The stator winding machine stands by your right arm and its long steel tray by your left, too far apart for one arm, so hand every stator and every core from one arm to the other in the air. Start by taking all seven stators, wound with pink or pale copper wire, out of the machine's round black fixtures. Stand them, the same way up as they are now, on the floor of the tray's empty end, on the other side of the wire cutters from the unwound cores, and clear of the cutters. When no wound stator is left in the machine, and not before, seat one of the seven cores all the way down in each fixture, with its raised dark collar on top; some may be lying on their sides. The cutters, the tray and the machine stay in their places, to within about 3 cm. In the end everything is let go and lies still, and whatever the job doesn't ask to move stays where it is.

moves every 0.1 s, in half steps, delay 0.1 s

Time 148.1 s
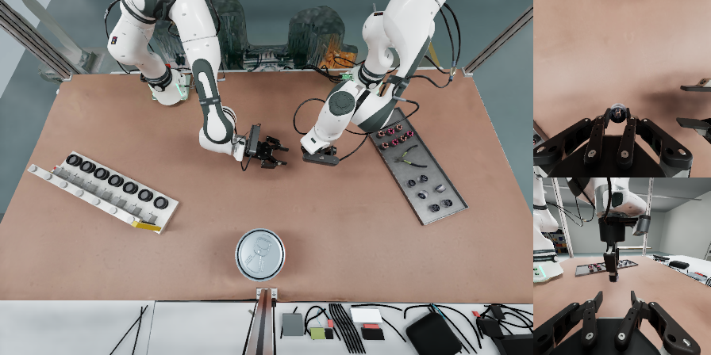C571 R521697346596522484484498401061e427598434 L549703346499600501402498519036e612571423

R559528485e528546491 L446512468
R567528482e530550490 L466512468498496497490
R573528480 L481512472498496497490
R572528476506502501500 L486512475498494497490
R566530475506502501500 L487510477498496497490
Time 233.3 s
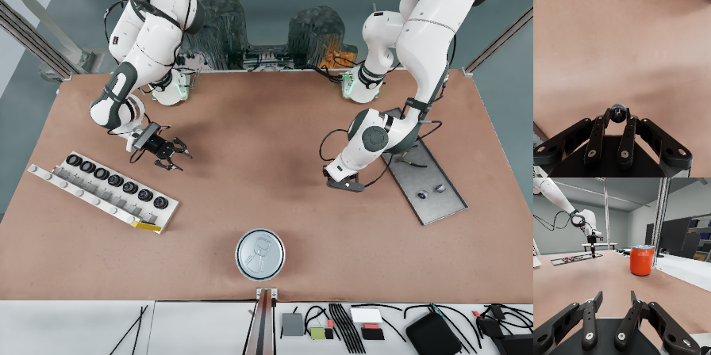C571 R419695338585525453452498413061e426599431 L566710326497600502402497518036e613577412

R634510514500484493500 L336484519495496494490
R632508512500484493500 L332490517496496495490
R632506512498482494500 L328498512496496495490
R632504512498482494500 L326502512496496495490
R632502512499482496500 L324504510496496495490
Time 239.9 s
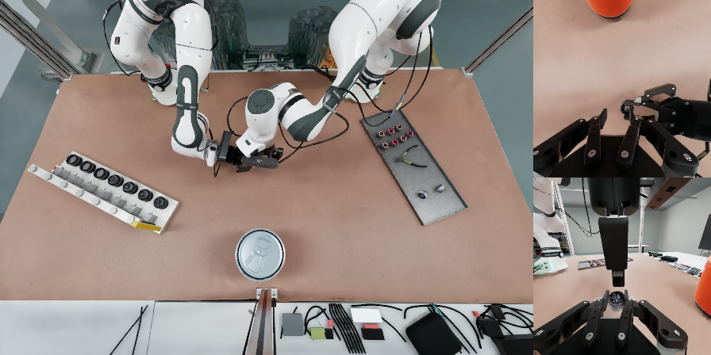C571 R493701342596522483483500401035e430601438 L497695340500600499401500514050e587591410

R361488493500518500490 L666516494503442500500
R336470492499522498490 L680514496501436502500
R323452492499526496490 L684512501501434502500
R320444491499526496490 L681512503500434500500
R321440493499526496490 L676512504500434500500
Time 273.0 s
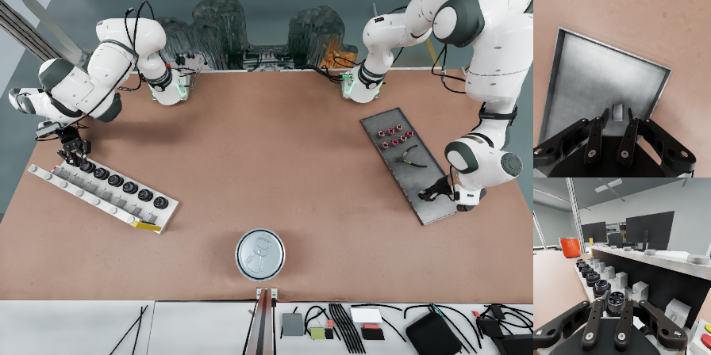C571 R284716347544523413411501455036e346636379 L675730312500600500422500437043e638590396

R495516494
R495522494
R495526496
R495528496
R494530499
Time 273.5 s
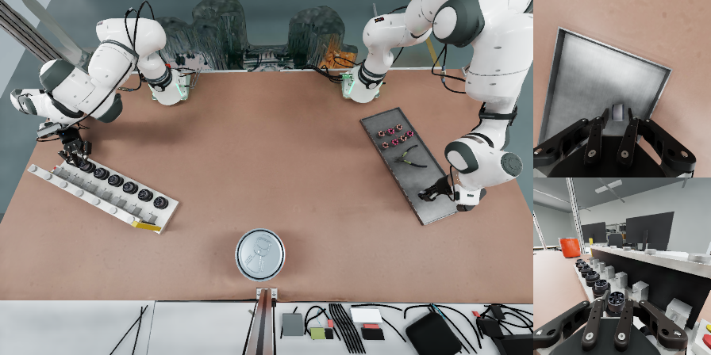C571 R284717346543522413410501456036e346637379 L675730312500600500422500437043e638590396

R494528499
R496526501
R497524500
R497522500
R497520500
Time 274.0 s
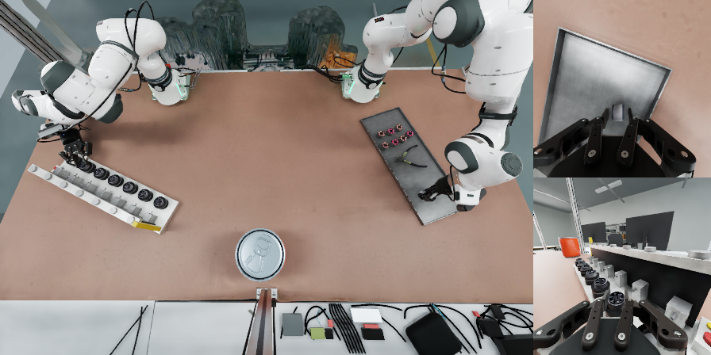C571 R284718346543522413410501456036e345638379 L675730312500600500422500437043e638590396

R497516500
R497516500
R497516500
R497516500
R497512500501498502526 L500500500500500500460
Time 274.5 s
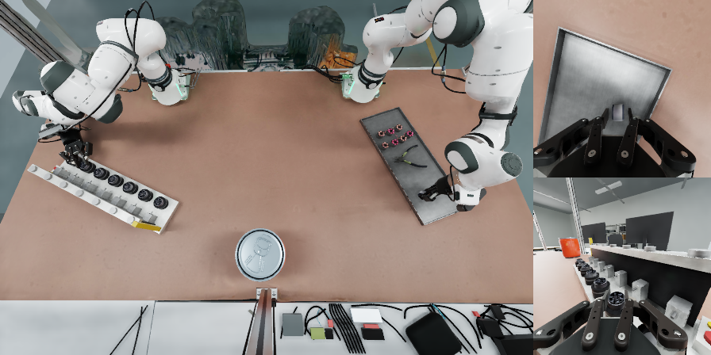C571 R284718346544521413410501455036e345639379 L675730312500600500422500437043e638590396

R497506500501498502526 L500500500500500500460
R497502500501498502526 L500498500500500500460
R497498500501498502518 L499498498500500500474
R497486500501500502506 L500496500500500500475
R497476500 L500494500500500500475
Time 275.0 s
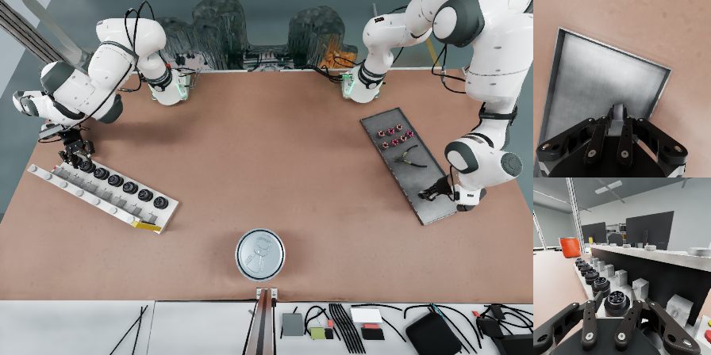C571 R284719346544522413411501455062e345639379 L675730312500600500422500437025e638589397

R499456498 L500476500
R502438499 L500458500
R525430496500496500500 L494434502501498502490
R548428496502494499500 L490418507502496503490
R588434491500490497500 L464422515504486509490
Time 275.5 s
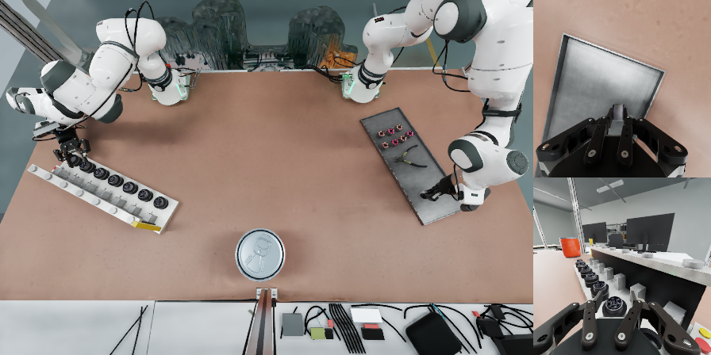C571 R282714346544522413411499455061e346638379 L675726311499600499422499437025e638588398

R618438486500488497500 L440432520507478512490
R647440481500484497500 L395452527511462522490
R663438479500482497500 L358466528513450530490
R670436479499482498500 L329476530518440534490
R671434480497482500500 L319476532521436537490
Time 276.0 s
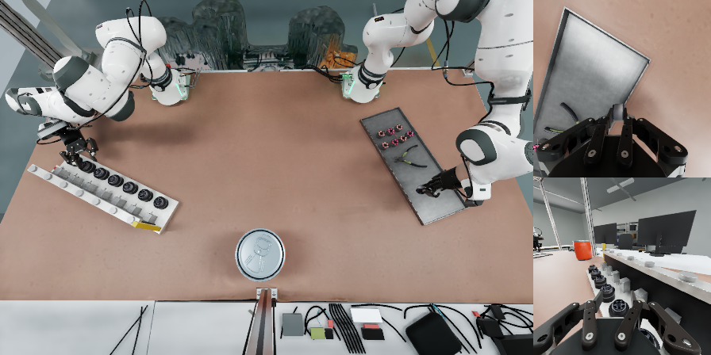C571 R300707343553523418416501446061e360633377 L663714313488599501432493427025e636581405

R669434484497482500500 L317474534526436538490
R666436487497482500500 L318470535529436538490
R661440490497484500500 L323468534533438537490
R658446493499484498500 L323468534537438535490
R659452497499484498500 L321468533541440534490
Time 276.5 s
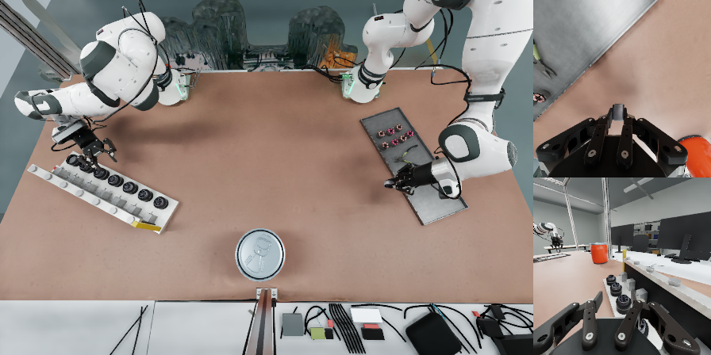C571 R334698337566523428426499432061e388625383 L624709319459591506471493404025e631578409

R658456500500484497500 L321468533544442535490
R656458504501484494500 L321468533548444534490
R656460507501484494500 L323468532551446534490
R654462508501486494500 L323468532554448534490
R653462507501486494500 L325468530555450533490
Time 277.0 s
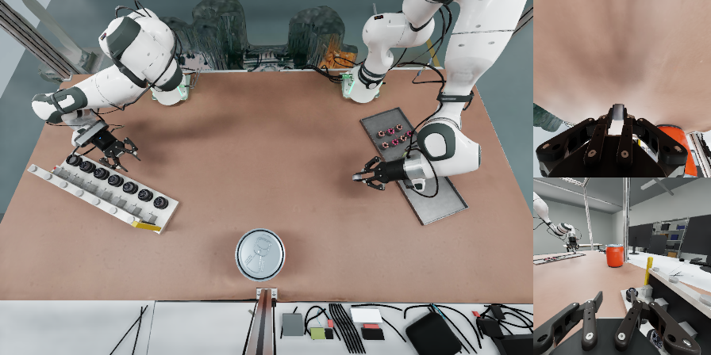C571 R364693336575524439437498422061e409617396 L589704325436576510505517402025e627577410

R653464507501486494500e552402614 L323472529560454532490
R652464508500486493500e540402615 L323474529563458533490
R650466509498488491500 L321476526565462533490
R650466512500488490500 L321480523568464534490
R649470515500488490500 L320482521570468532490
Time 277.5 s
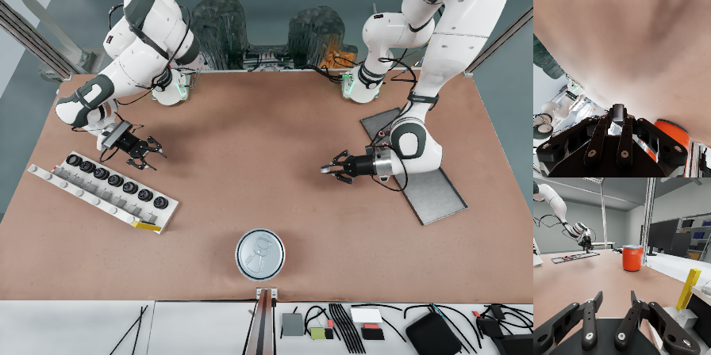C571 R391691337583526450449498414061e422609413 L558697331419557512522549416025e623577410

R649474517500488493500 L321484518571472534490
R649478520500488493500e499428598 L318480515574476534490
R650482522500488493500e491430590 L316480509574478534490
R651480521501486492500 L315480505575482536490
R653480517500486490500 L317480504575486536490
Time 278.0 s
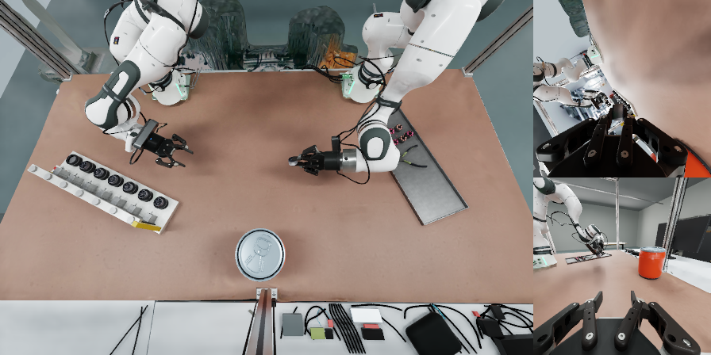C571 R423690341589526463462498408061e429602433 L521692339406531514520585452025e615583404

R653478509501486492500 L331482503570492532490
R655476505501484492500 L345484497566494530490
R654474501502484493500e475456534 L376486492555496526490
R654472498501484494500e475460524 L400488488544498522490
R642468492500486493500 L435490484532498516490
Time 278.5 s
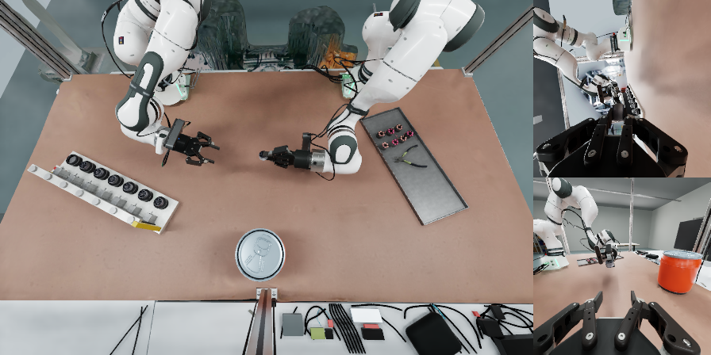C571 R451690345593526475475499403061e431599445 L493688343402509516507599487025e608593396

R634462491501488492500 L457492480524498512490
R616464487501492492500 L474492479517500509490
R603468484501496494500 L482492483513500508490
R591472484 L483492485512500506490
R582476485501500494500e483478498 L485494487512500506490
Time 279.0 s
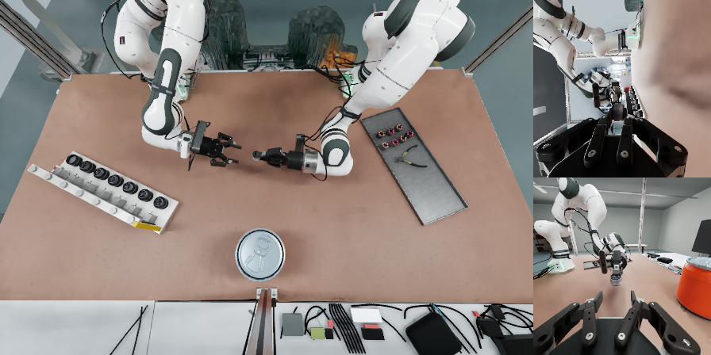C571 R472688344596525484484499401061e431599448 L488688343401504516503600495025e606597393

R573478487e485478497 L485494487510500507490
R565478486 L485494487510500507490
R551476484501504494500 L488498487509500506490
R542476483501504494500 L490502490505500504490
R529478485501504494500 L495502494
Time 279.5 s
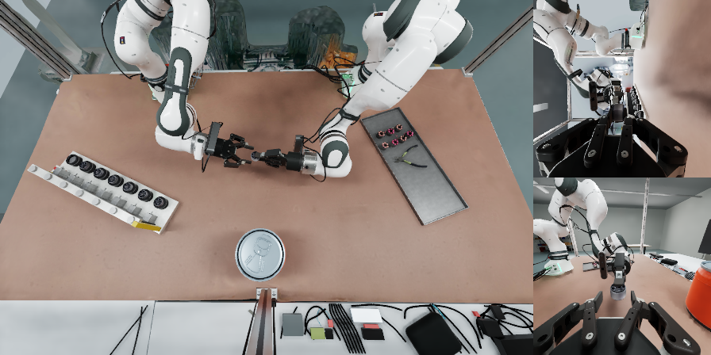C571 R486688343596524486486499401061e432600449 L486687342401501516501600499025e606598392

R520478487502504496500
R512480489502504496500
R509480488502504496500 L502496503
R507480490501504494500 L502496503
R507480490501504494500 L502498503
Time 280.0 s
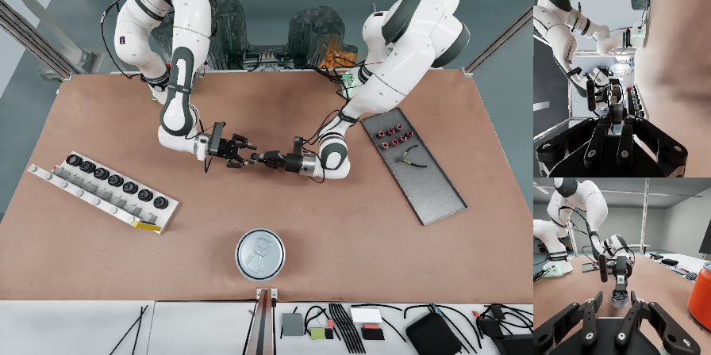C571 R488687343596524486485500401061e432600449 L485688341401500516500600500025e606600391

R506482491501504494500 L504498502
R505484494 L504498502
R503486498 L504498502
R500492500 L504498502
L504498502
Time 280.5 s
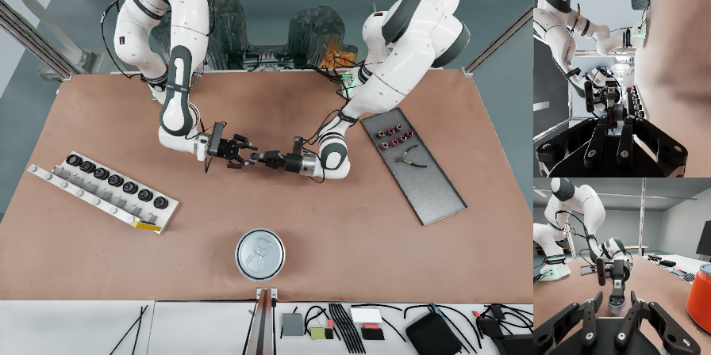C571 R489685341596522484483501401061e430598448 L485688341401500516500600500025e606600391

R498504504 L502498503
R498508504 L504498505
R496508505 L504498505
R498506504 L504500505
R497506502 L504502505
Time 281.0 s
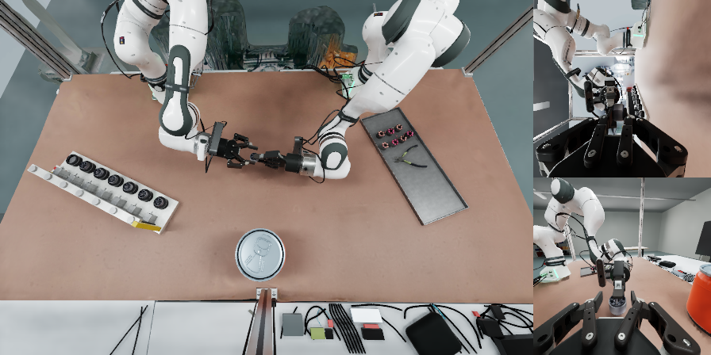C571 R489684341596521484483501401061e430597447 L486687341401500516500600500025e606600391

R497506502 L504502505
R497504502 L502502503
R497504502
R500504503
R500502503
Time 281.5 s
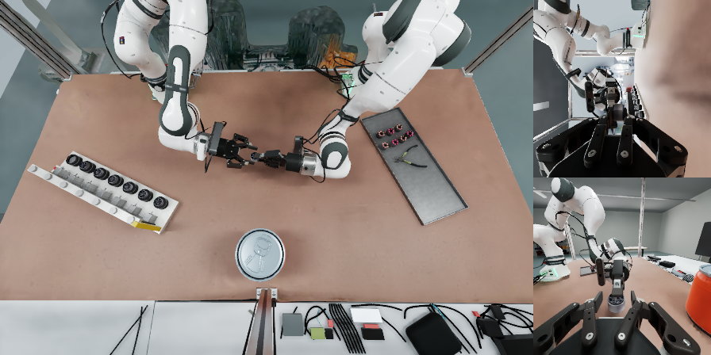C571 R489685341596522484483500401061e430597447 L486687341401500516500600500025e606599392

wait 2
R500502503500500503460
R500502503500500503460
R500500503500500503460
R501500502500500503460
R500500500500500503465
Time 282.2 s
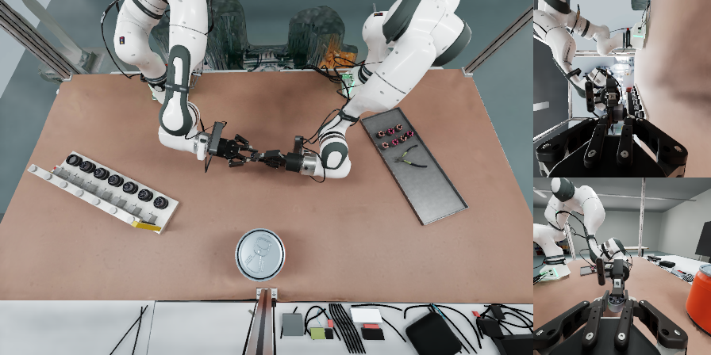C571 R489685341596522484483500401036e430597447 L486687341401500516500600500025e606599392

R500500500500500503465
R500500500501498502465
hold
hold
hold
L500502500500500500518
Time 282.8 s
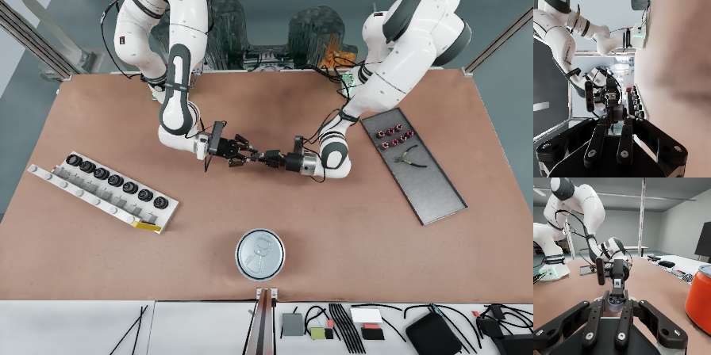C571 R489685341596522483483500401036e430597448 L486687341401500516500600500025e606599392

L500502500500500500518
L500502500500500500518
R500500500 L502502499500500500511
R487500500500502497490 L512500499
R472500499500504497490 L523500497
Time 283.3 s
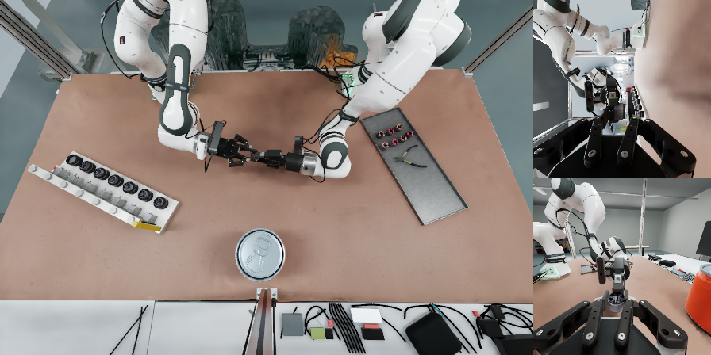C571 R488685342596523484484500401036e430597448 L486687341401500516500600500043e606599392

R432502499500510497490 L544500495
R396504502500514497490 L561498494
R357504503500520497490 L573492497
R333502509498522497490e454448482 L579486498
R320496508496524495490e443440475 L583478500
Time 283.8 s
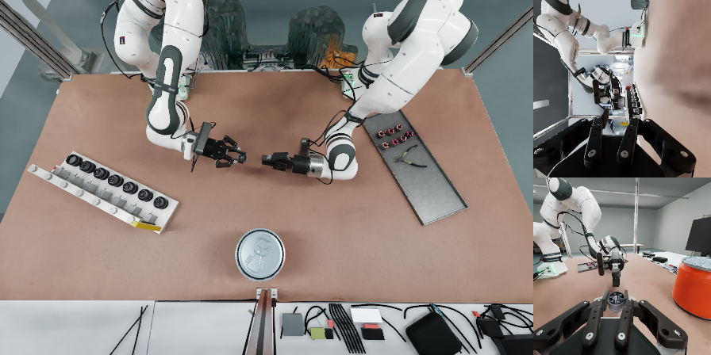C571 R473687340594525478477501403036e429596447 L494688338401501515501600500043e610598391

R319488507497526492490 L584472501
R321478503496526491490 L587466502
R322474500496526488490 L591464501
R323474499493526488490 L594462501
R324476496493526488490e423446428 L596462500
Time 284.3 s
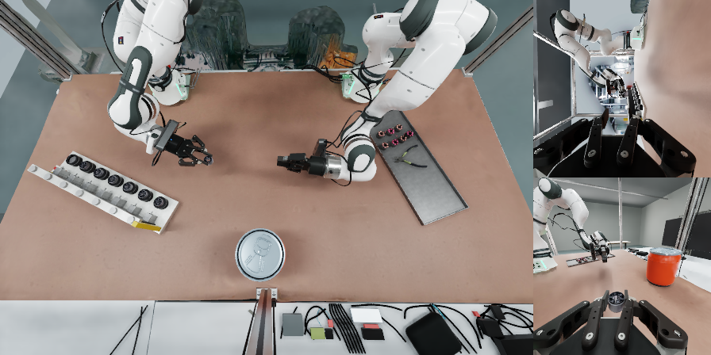C571 R438688339589528464462500408036e425593442 L510684335401500514500600498043e617594393

R325480498493526488490e421450422 L590462499
R326482499492526489490 L584464501
R327484501492526489490 L566470505
R327488504490528490490 L552474506504504499500
R326492506491526492490 L534480509504504499500
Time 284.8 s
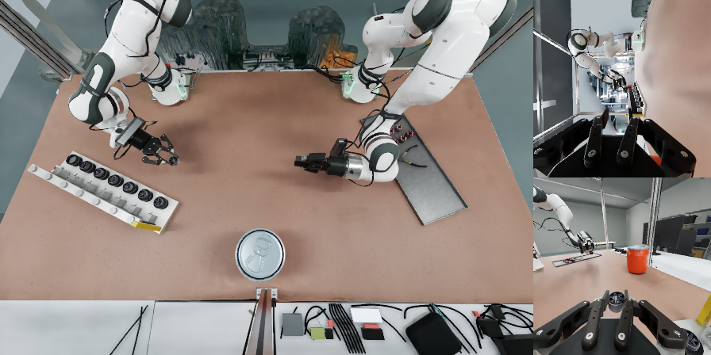C571 R402688338582527450447502415036e417591427 L525679333401500514500600498043e623589396

R326498509490526493490 L520484510504504499500
R324502510491526494490 L511488512504504499500
R322510510490526497490 L507490512503506500500
R324518510492524499490 L506490511503506500500
R324524510494522502490 L506490508
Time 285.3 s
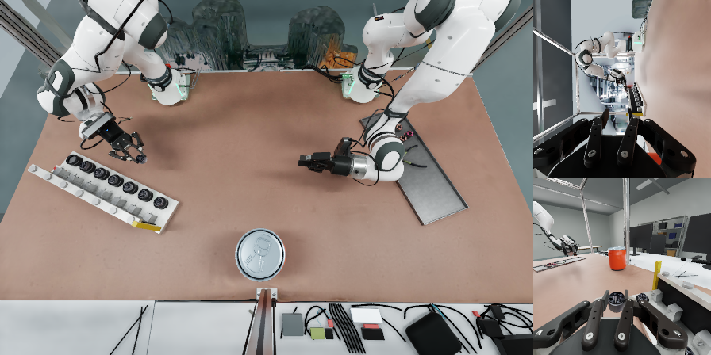C571 R368688341572523435432503426036e401592408 L528678333401501514500600498043e624588397

R324532513495520504490 L506490508
R324536516495518504490 L506492505
R323540519495518504490 L502494503
R323542522495518504490
R322544527495518504490 L496500501
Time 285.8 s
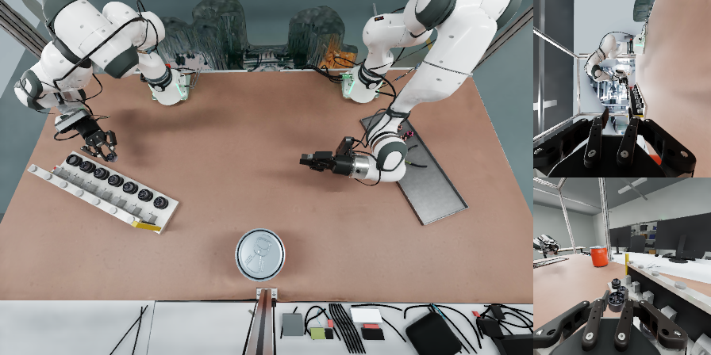C571 R336692344561523424422503438036e382599393 L529677334401500516500600499043e625588398

R323544529495518504490e357580451 L496502501
R323544529495518504490e357580463 L497502500
R322546527494518505490 L499502498
R323544522492520503490
R320538514491522502490
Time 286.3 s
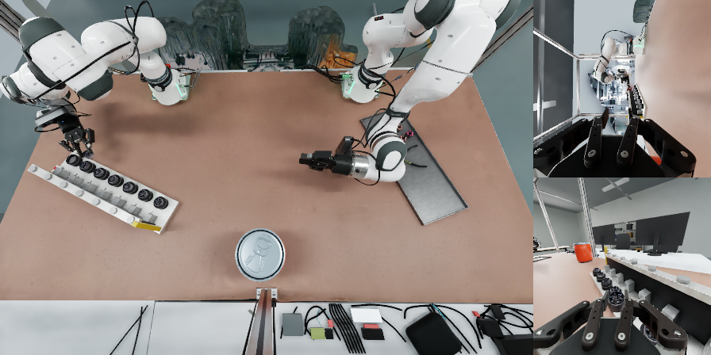C571 R299700353549525416413503450036e354612384 L529677334401500517500600500043e624587398

R332532507491522502490
R343524501491522502490
R375524494491518502490
R400526488491514502490
R432534484491510502490
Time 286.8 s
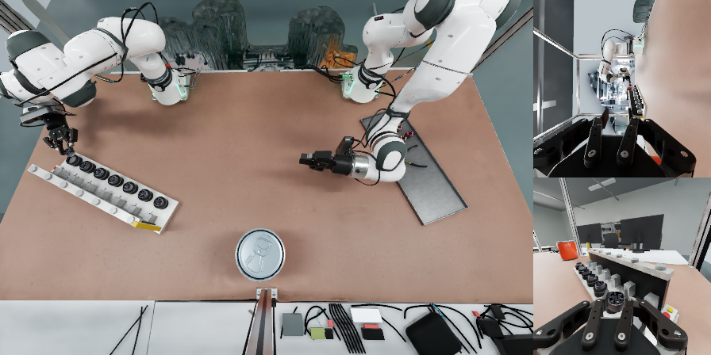C571 R271707358539525411408503460036e333622386 L529677334401500517500600500043e624587398

R453538481492510503490
R465538481492508503490
R474536482492508503490e489536496
R477524483492508503490e494532495
R476516485492508503490
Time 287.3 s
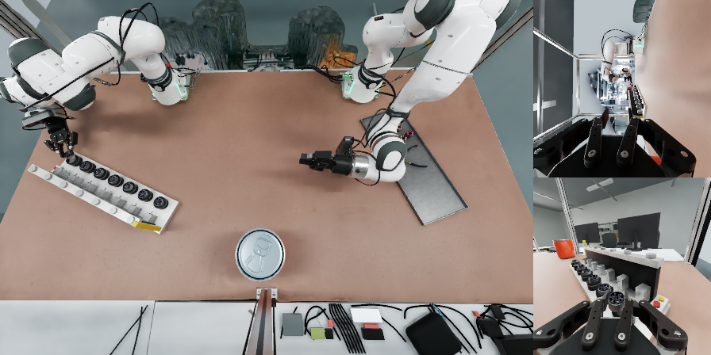C571 R267713357538525411408503461036e328627387 L529677334401500517500600500043e624587398

R479506486492508503490
R481496485491508504490
R481492485490508503490
R482490483490508503490
R483490485490508503490
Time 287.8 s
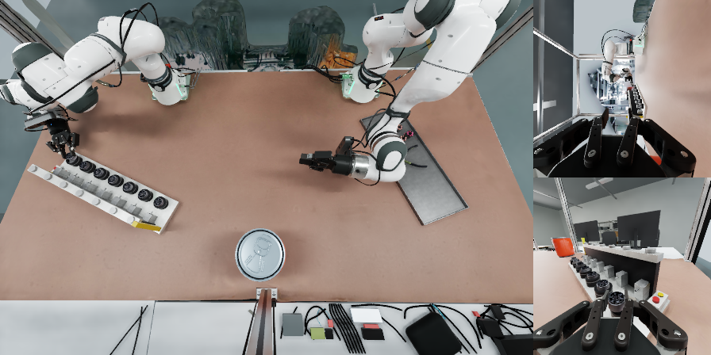C571 R266716357538525411408503462036e328630386 L529677334401500517500600499043e624587398

R486494488491506502490
R491496494494504502490
R493498498
R496498501
hold
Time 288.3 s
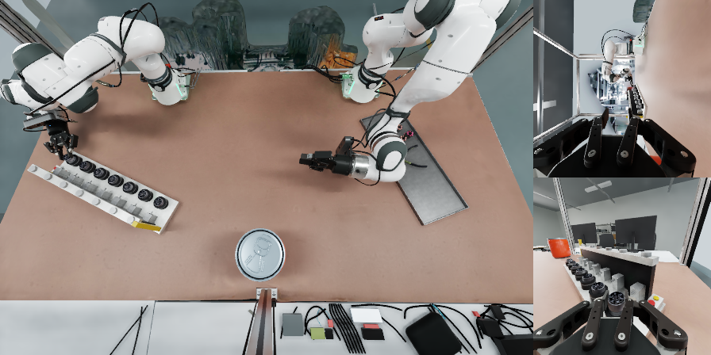C571 R264715355535522409407500464036e328630386 L529677334401500517500600499043e624587398

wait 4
R502500499
R500500500
R500504500
R501508502
R501512502
R498516501e504524495
R498516501e504526495
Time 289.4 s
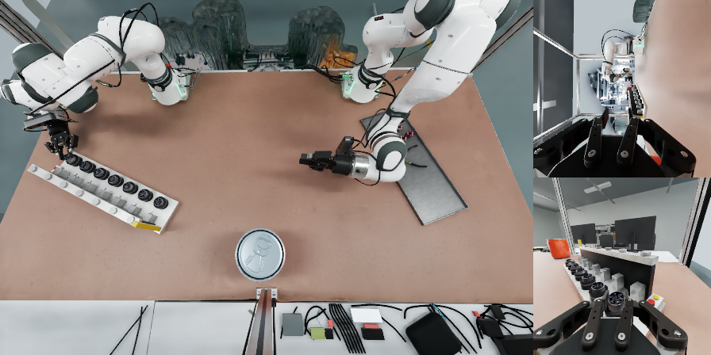C571 R264715355535522409407501464036e328630387 L529677334401500517500600499043e624587398

R500516503
R502518503
R501518502
R500520500
R500524500
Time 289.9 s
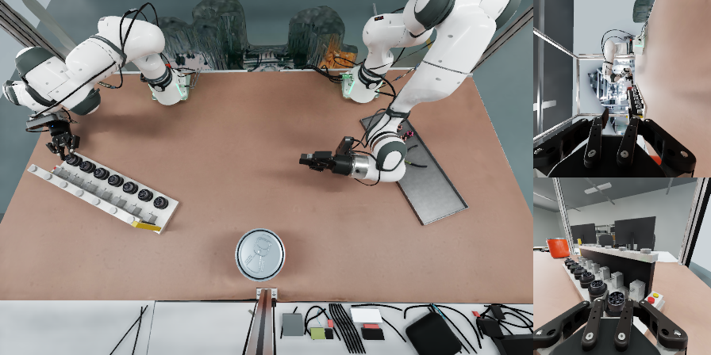C571 R264717355534521408406500465036e327633386 L529677334401500517500600500043e624587398

R498522501e505530494
R498520501e505530494
R500518503
R500518503
R498518501507500500490
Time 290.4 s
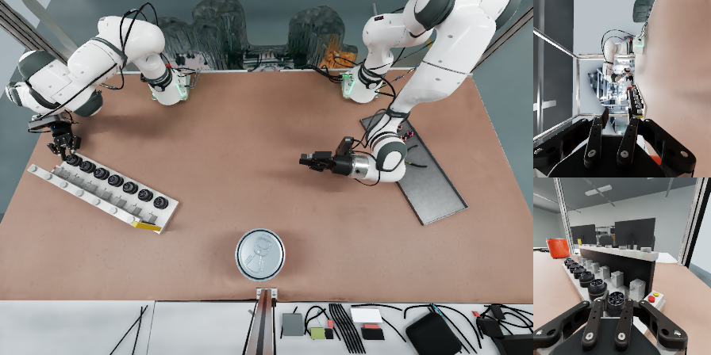C571 R264718355534519408406499465036e327636386 L529677334401500517500600500043e624588398

R498518501507500500490
R498518501507500500490
R498518501507498500490
R498518501506498501490
R500518503506500501490
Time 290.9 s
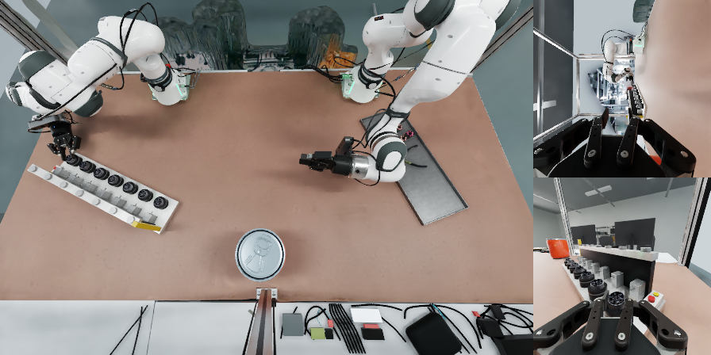C571 R264718355534519408406500465036e327636386 L529677334401500517500600500043e624588398

R498518501506500501490
R498518501506500501490
R498518501506500501490
R498512501506500501526
R498508501506500501526
R498504501506500501526
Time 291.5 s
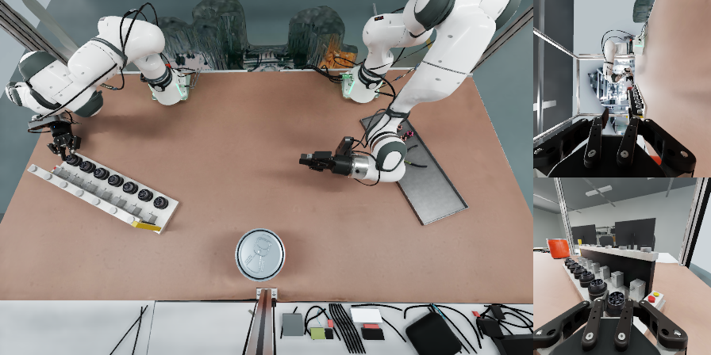C571 R264718355535519408406500465040e327636386 L529677334401500517500600500043e624588398

R498498501506500501518
R500486500506500501506
R500474500
R502458499
R504442502e526472491
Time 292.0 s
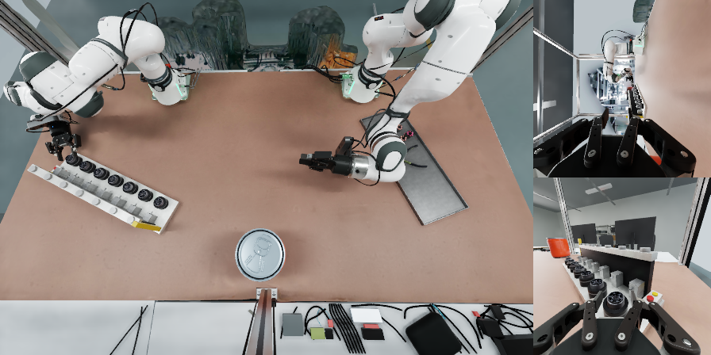C571 R263717356535521409407499464061e328636386 L529677334401500517500600500043e624588398

R504434515
R502432526
R496436551
R490442570
R485444589
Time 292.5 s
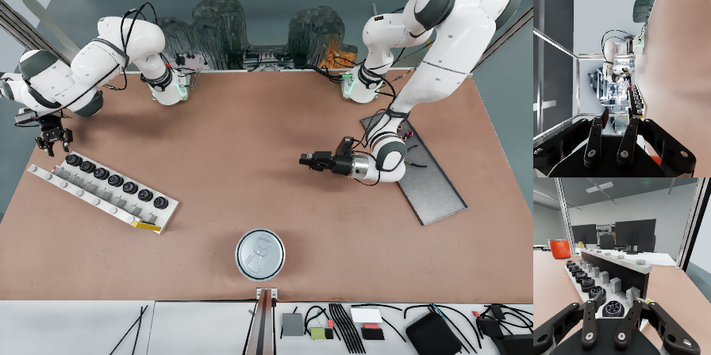C571 R261708358535522409407498464061e328635385 L529677334401500517500600500043e624588398

R480446603
R479450601
R481454597
R491466580
R496476564503494500500
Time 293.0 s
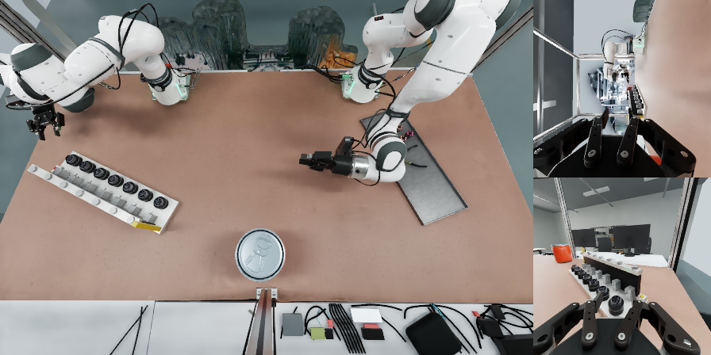C571 R254698374532521408406500467061e321633390 L529677334401500517500600500043e624588398

R504486542503492500500
R509494528503492500500
R515498519503492500500
R515500516503492500500
R515500516503494500500
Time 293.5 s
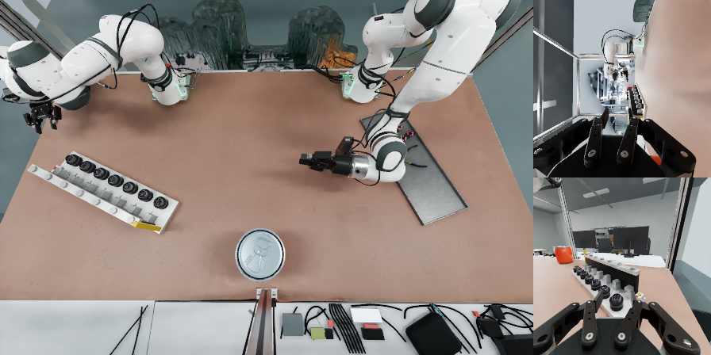C571 R252696379532520408406500467061e318633392 L529677334401500517500600500043e624588398

R515500516503494500500
R515498516503494500500
R514498515503494500500
R510496513
R504496509
R501496504
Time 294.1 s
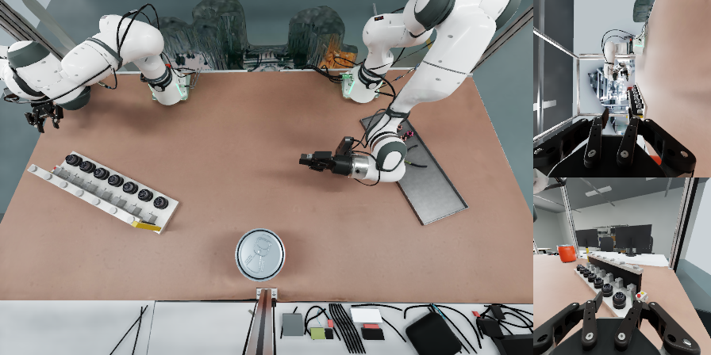C571 R254696381534522409406500465061e318633392 L529677334401500517500600500043e624588398

hold
R500496497
R500496497
R500496497
R500496497
R500496497
R500496497
R500496497
R500496497
R500496497
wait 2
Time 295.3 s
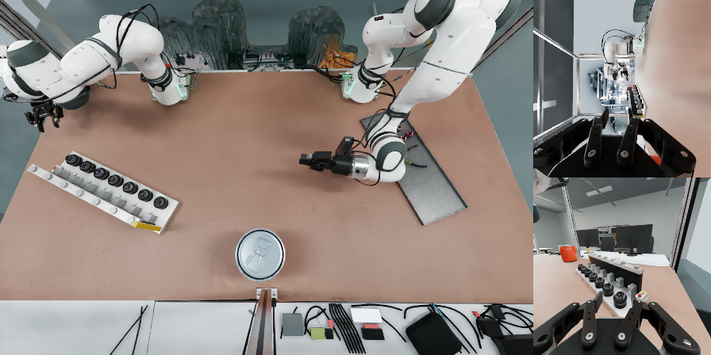C571 R254696382535522409407500464061e317633393 L529677334401500517500600500043e624588398

hold
hold
hold
hold
hold
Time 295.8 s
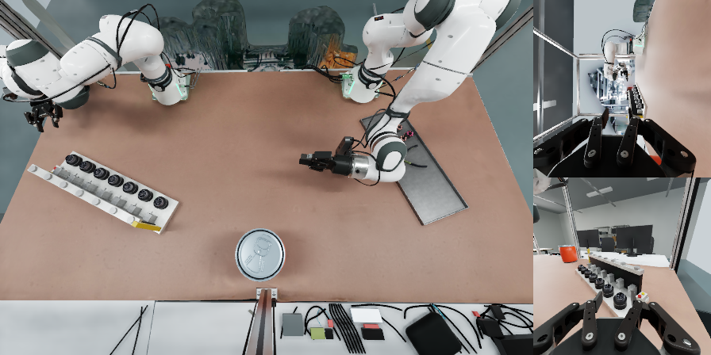C571 R254695381535522409407500464061e317632393 L529677334401500517500600500043e624588398

hold
hold
hold
hold
hold
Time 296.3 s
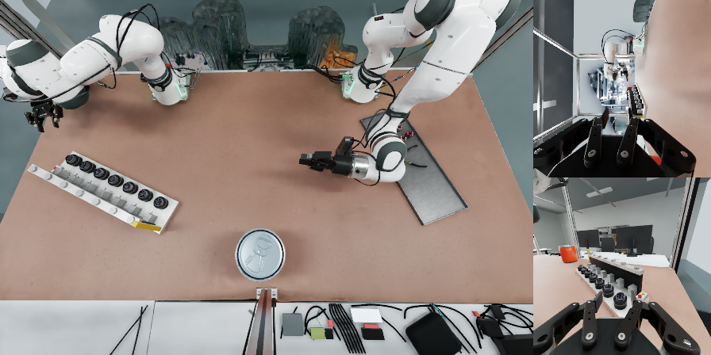C571 R254695381535521409407501464061e317632393 L529677334401500517500600500043e624588398

hold
hold
hold
hold
hold
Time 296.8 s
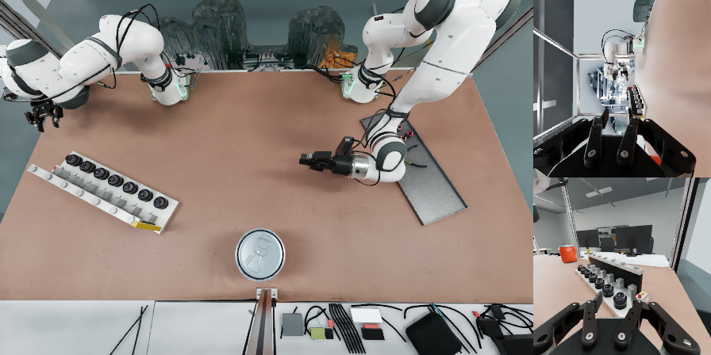C571 R254695381535522409407500464061e317632393 L529677334401500517500600500043e624588398

done
